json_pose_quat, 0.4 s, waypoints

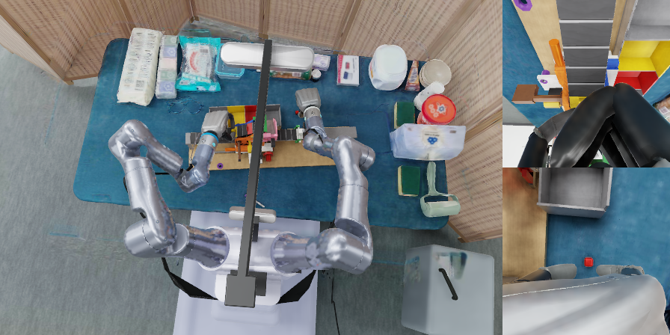R 560 -140 43, -4 26 -97, 98 22 2, 25, tips -11 100 117, -23 128 134, -28 81 85, -45 82 78, -63 85 73. L 408 95 140, 8 -61 -79, 99 13 0, 13, tips -6 95 114, 14 113 143, 16 84 79, 34 89 74, 51 87 66. Camera -70 -10 1304, 29 3 -96, 9 -100 0
{"right": {"position": [0.560, -0.140, 0.043], "rotation": [0.096, -0.620, -0.774, -0.090], "gripper": 0.025, "thumb": [-0.011, 0.100, 0.117], "index": [-0.023, 0.128, 0.134], "middle": [-0.028, 0.081, 0.085], "ring": [-0.045, 0.082, 0.078], "little": [-0.063, 0.085, 0.073]}, "left": {"position": [0.408, 0.095, 0.140], "rotation": [0.243, 0.623, 0.712, -0.213], "gripper": 0.013, "thumb": [-0.006, 0.095, 0.114], "index": [0.014, 0.113, 0.143], "middle": [0.016, 0.084, 0.079], "ring": [0.034, 0.089, 0.074], "little": [0.051, 0.087, 0.066]}}

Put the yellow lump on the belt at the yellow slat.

{"right": {"position": [0.564, -0.138, 0.033], "rotation": [0.101, -0.627, -0.768, -0.086], "gripper": 0.032, "thumb": [-0.011, 0.100, 0.116]}, "left": {"rotation": [0.242, 0.623, 0.712, -0.214], "gripper": 0.000}}
